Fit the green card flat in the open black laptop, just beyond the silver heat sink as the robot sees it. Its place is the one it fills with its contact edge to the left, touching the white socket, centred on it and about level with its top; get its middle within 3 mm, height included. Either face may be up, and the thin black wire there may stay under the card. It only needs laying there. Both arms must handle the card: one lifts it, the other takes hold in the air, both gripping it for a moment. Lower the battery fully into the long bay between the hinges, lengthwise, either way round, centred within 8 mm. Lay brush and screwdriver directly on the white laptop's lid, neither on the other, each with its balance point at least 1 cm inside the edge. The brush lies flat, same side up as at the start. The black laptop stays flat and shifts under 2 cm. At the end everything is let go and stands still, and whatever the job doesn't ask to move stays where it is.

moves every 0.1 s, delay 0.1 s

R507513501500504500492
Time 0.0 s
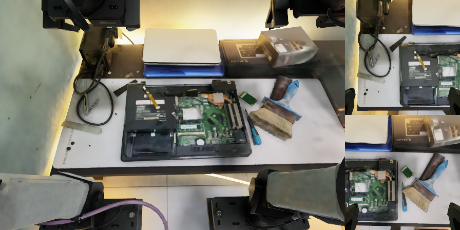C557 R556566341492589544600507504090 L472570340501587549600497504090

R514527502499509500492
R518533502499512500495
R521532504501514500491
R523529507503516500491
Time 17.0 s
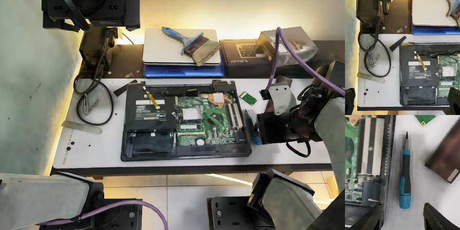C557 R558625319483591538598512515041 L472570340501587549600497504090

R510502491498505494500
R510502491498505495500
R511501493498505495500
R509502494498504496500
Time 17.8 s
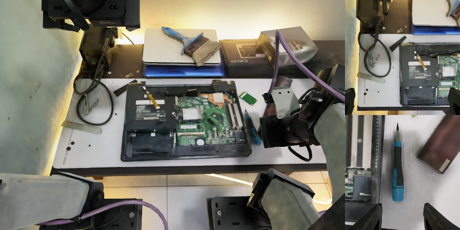C557 R561626317489592537599507511041 L472570340501587549600497504090

hold
hold
R499510506
R499517510
R499522513501501500500
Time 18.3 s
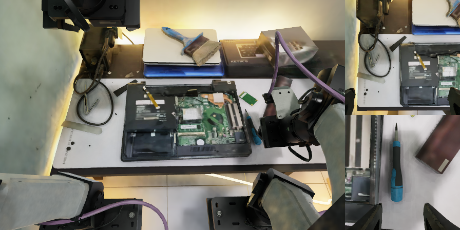C557 R561627317489592537599507511041 L472570340501587549600497504090

R501517514
R503511516504502498500
R504507517506502498500
R502508514505501498500
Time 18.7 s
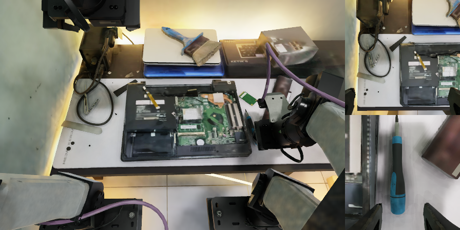C557 R560634318488593534599509510041 L472570340501587549600497504090

R501508512504501499500
R501507511503500499500
R502503510503500499500
R501504509
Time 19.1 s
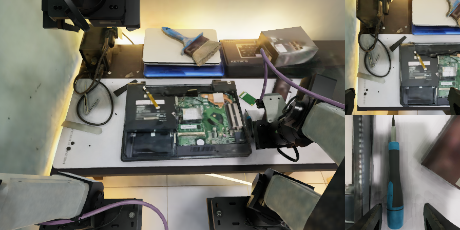C557 R560637320489593535599508509041 L472570340501587549600497504090

R500505509
R499506507
R500503506
R500500505
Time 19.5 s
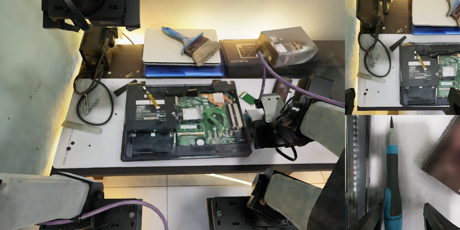C557 R560638321489593535599508510041 L472570340501587549600497504090

R500499505
R499500504
R499500503
R499500502
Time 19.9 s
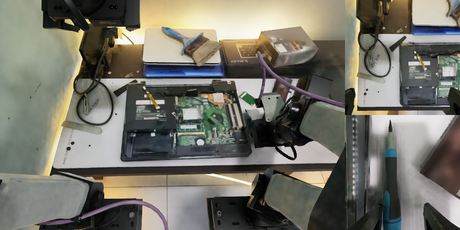C557 R561638322489592537599507510041 L472570340501587549600497504090

hold
hold
hold
hold
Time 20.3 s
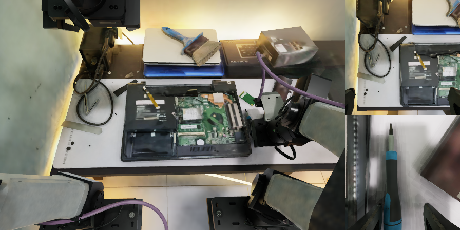C557 R560638323490592537599507510041 L472570340501587549600497504090

hold
R500500500500500500460
R500500500500500500460
R500500500500500500482
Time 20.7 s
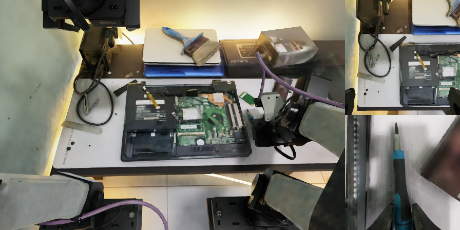C557 R560638323490592537599507510017 L472570340501587549600497504090

R500500500500500500484
R500500500500500500484
R500500500500500500484
R500491500
R500482500
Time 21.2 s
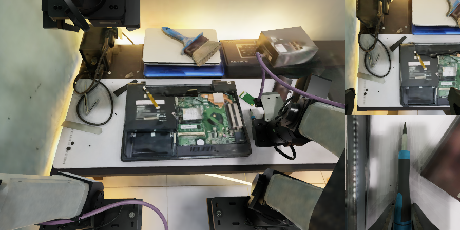C557 R560638323490592537599507510016 L472570340501587549600497504090

R499459502
R498439507501499500490
R487432517500498500490
R474439520497497501490
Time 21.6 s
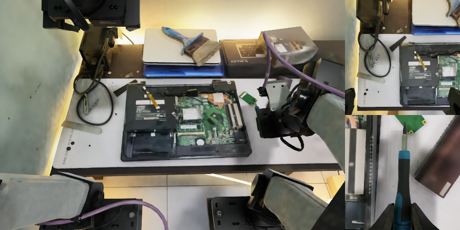C557 R560625326491591540599505511016 L472570340501587549600497504090

R467460518494498502490
R471473518494501502490
R477481518495504501490
R477482524497504500490
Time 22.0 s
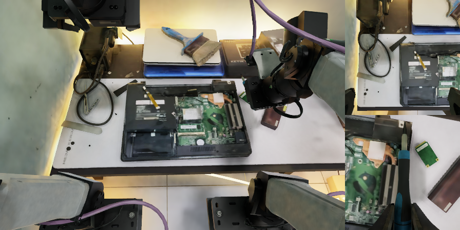C557 R549612334486592537598507519016 L472570340501587549600497504090

R476481529500503500490
R476481532
R476483534502502500490
R475484536503502500490
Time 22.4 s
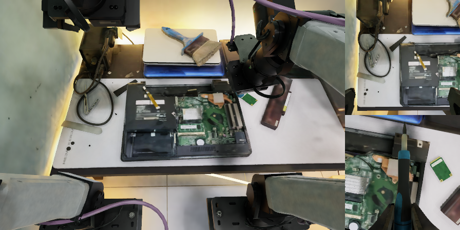C557 R540609341486593533598508520016 L472570340501587549600497504090

R474485537503501500490
R473486538504501500490
R472487540504501500490
R472488539504500500490
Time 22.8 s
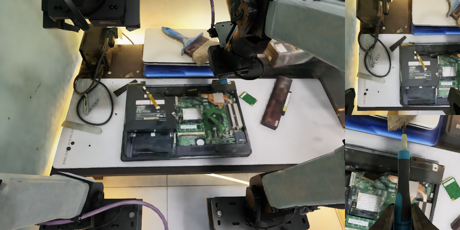C557 R530608351485594532597508522016 L472570340501587549600497504090

R472490540504500500490
R471491540504500500490
R471492539504500500490
R471494539504500500490
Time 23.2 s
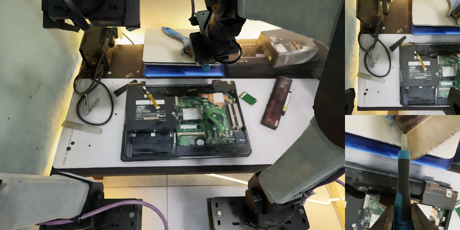C557 R520608361484594531597508525016 L472570340501587549600497504090

R471495539504500500490
R471496539504499500490
R471498538504499500490
R471500538503499500490
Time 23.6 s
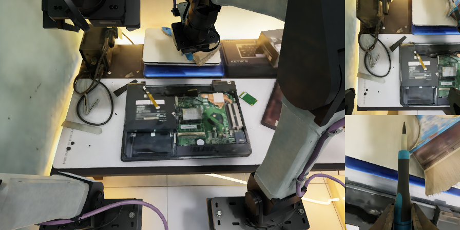C557 R510609372484593532596508527016 L472570340501587549600497504090

R472502536503499500490
R472505535
R473509533502499500490
R474510532
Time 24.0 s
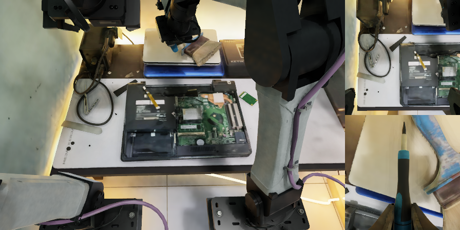C557 R500612383482593533595508529016 L472570340501587549600497504090

R483506522
R488508517501500499490
R491509514
R490510516502499499490
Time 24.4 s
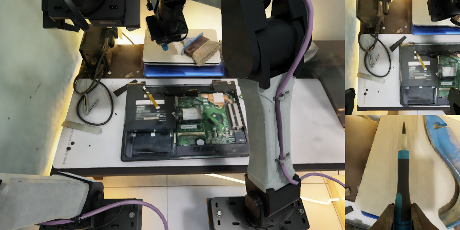C557 R494617389482593532595508531016 L472570340501587549600497504090

R491511515
R492508515
R492503516503500500490
R494498514504500501490
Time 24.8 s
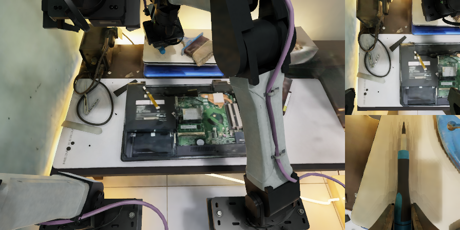C557 R492622390482594530595508531016 L472570340501587549600497504090

R496499511504500500490
R497501509503500500490
R497505508
R498508508
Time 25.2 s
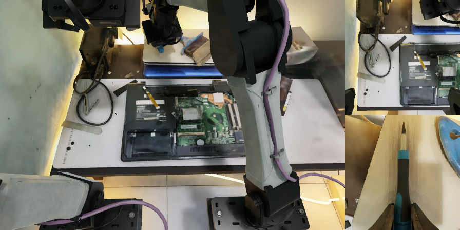C557 R491622392482593532595508532016 L472570340501587549600497504090

R499508507
R499507506
R500505505
R500505504
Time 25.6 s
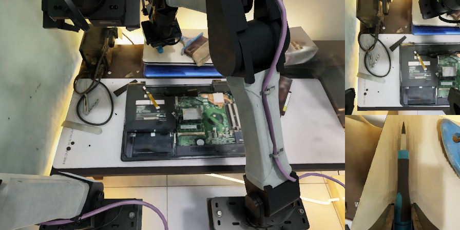C557 R490623393481593533595508532016 L472570340501587549600497504090

R500505504
R501505503
R501504503
R501502502
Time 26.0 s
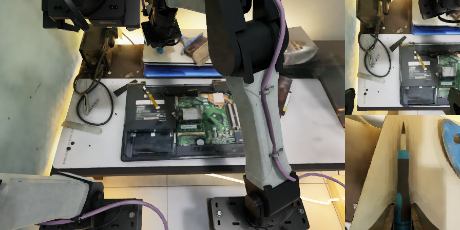C557 R490624393482593533595507532016 L472570340501587549600497504090

hold
hold
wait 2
R500500501500500500530
R500500501500500500530
